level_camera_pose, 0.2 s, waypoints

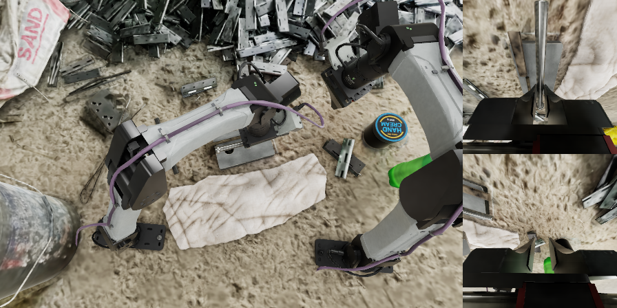R 267 585 317, -16 96 23, 82 0 57, 31. L 24 645 226, 12 99 3, 25 0 -97, 16. Camera 716, -4 96 28, 100 4 0
R567646329484596523582500557031 L506661306512599503525500403016

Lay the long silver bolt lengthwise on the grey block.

R567646329484596522582500557031 L507664307513599504526500403000
